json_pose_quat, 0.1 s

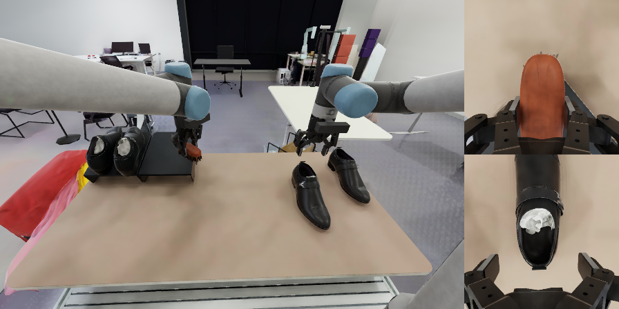R 530 -307 175, 0 0 -100, 0 100 0, 85. L 580 153 168, 0 0 -100, -77 64 0, 41. Camera -21 10 573, 81 -3 -59, -3 -100 1
{"right": {"position": [0.530, -0.307, 0.175], "rotation": [0.002, 0.001, -1.000, 0.002], "gripper": 0.085}, "left": {"position": [0.580, 0.153, 0.168], "rotation": [0.000, 0.422, -0.907, -0.001], "gripper": 0.041}}

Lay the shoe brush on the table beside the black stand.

{"right": {"position": [0.531, -0.307, 0.175]}, "left": {"position": [0.605, 0.082, 0.128], "rotation": [0.000, 0.382, -0.924, -0.001], "gripper": 0.000}}
